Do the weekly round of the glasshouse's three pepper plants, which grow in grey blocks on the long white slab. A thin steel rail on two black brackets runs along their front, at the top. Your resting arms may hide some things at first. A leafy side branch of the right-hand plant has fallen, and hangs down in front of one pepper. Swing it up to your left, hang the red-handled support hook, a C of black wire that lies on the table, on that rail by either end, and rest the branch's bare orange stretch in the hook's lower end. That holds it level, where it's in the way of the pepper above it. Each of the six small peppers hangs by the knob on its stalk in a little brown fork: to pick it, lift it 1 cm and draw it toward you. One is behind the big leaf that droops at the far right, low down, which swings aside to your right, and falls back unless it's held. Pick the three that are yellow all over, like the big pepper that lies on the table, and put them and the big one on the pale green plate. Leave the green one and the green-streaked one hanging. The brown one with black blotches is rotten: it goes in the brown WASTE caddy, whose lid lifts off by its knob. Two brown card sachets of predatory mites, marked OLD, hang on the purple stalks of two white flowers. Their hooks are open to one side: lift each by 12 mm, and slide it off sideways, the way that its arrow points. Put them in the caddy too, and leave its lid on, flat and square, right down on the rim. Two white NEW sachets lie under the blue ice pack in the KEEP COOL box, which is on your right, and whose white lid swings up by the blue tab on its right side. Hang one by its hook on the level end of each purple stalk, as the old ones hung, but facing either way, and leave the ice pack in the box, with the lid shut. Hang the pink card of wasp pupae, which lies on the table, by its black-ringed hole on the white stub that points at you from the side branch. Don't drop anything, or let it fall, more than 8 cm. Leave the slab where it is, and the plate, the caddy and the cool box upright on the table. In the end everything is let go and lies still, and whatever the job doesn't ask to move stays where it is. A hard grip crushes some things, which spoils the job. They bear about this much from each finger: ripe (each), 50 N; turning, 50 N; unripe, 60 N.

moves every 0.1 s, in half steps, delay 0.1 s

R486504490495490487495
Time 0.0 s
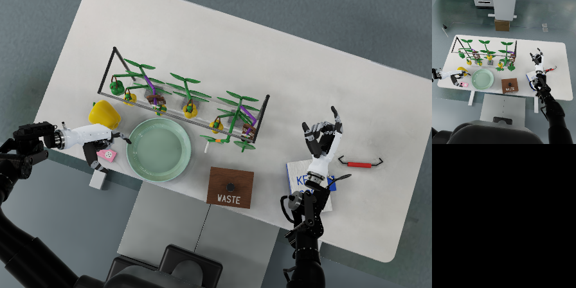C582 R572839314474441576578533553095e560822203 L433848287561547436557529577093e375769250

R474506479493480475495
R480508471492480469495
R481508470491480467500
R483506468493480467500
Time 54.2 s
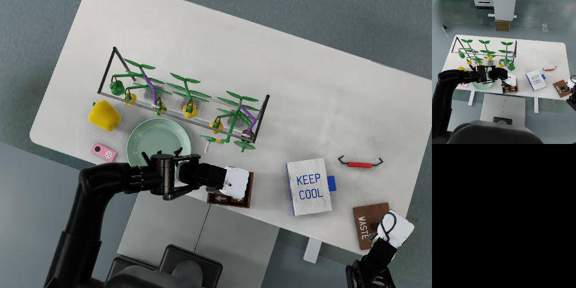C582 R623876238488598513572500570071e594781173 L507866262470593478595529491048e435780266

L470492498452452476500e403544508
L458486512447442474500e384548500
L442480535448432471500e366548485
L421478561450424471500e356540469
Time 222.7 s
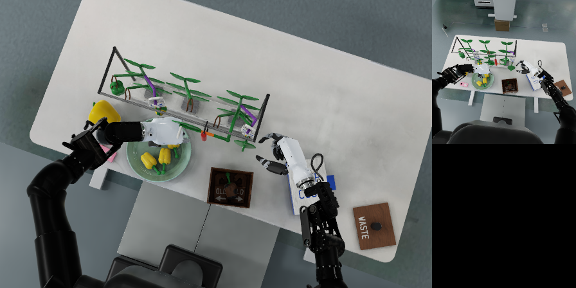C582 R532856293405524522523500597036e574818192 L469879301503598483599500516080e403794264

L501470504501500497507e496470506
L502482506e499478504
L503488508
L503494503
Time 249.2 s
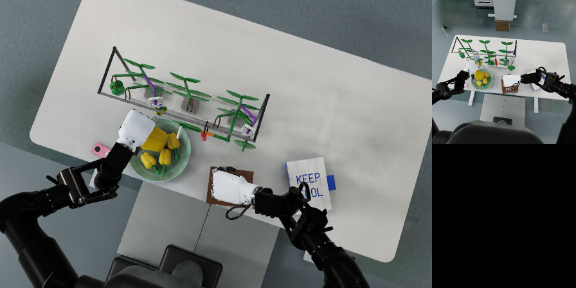C582 R512857267499600502401499511045e572774213 L451865305508600497542499591088e381803247

hold
L477506501501500497500e483496487
L427516497509500495500e447482455
L385522486516502497500e424464431
L394522475510506503500e438462441
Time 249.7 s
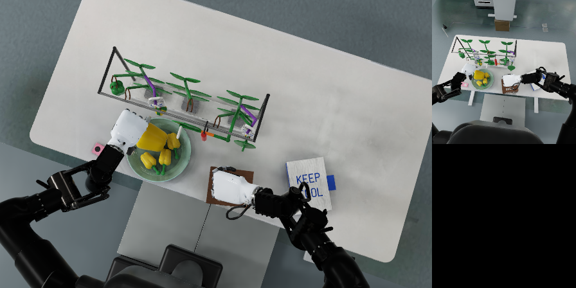C582 R512857267499600502401499511045e572774213 L444866306513599503543492590088e376801243

L443514481502502506500e471478472
L481506494
hold
hold
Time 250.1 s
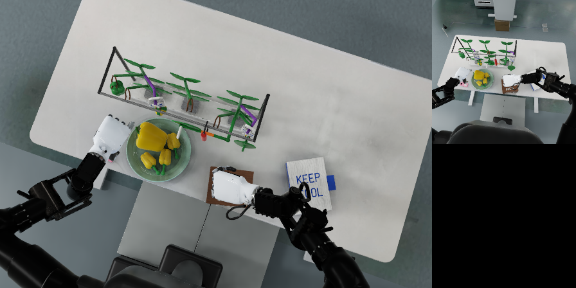C582 R512857267499600502401499511045e572774213 L434868303511599506545490589088e369797236

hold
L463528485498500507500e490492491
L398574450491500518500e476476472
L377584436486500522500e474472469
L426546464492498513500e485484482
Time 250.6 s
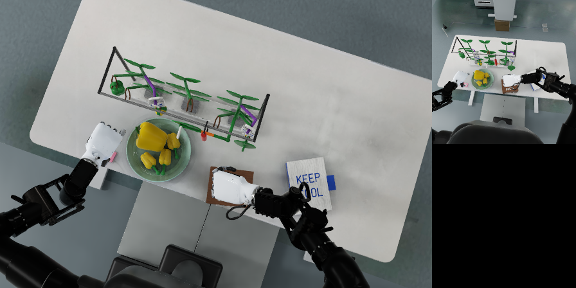C582 R512857267499600502401499511045e572774213 L422877297504600502546496589088e367795234

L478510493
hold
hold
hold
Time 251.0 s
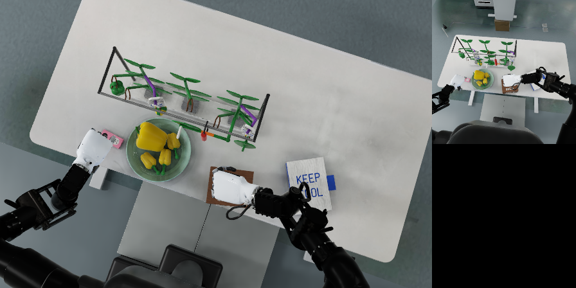C582 R512857267499600502401499511045e572774213 L417881294501600500545500589088e365793232

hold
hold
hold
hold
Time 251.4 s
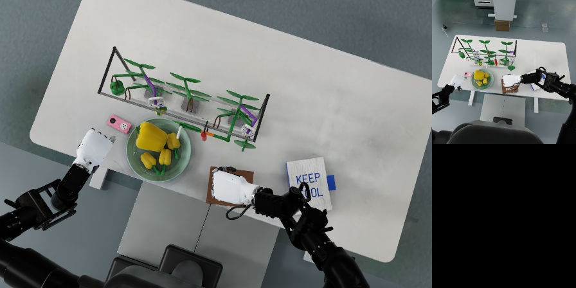C582 R512857267499600502401499511045e572774213 L416881294500600500545500589088e365793232

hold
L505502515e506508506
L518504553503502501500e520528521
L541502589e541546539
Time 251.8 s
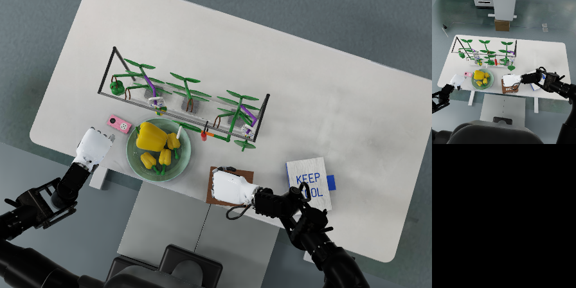C582 R512857267499600502401499511045e572774213 L416881297499600500545500589088e367795234

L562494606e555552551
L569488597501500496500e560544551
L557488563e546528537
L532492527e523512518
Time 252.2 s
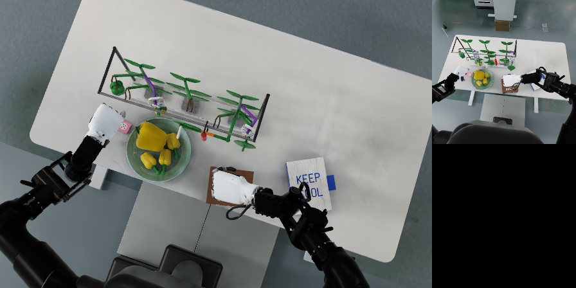C582 R512857267499600502401499511045e572774213 L425881315499600500545500589088e375803241

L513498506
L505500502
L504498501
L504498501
